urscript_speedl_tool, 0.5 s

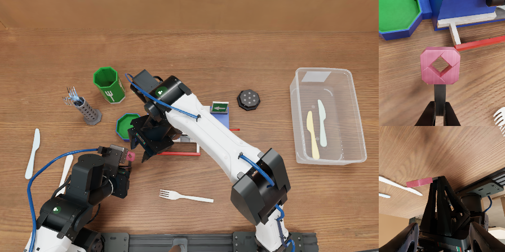R -136 679 180, -50 78 -38, 63 3 -77, 45. L -185 760 150, 34 79 52, 93 -20 -31, 8. Camera 861, -1 94 35, 100 1 0

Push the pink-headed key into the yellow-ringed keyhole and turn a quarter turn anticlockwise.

speedl(in_tool([0.000, 0.000, -0.001, 0.00, 0.01, 0.00]), a=5) # right
rq_move(135) # right
speedl(in_tool([-0.003, 0.003, -0.019, -0.31, 0.17, 0.59]), a=5) # left
rq_move(251) # left
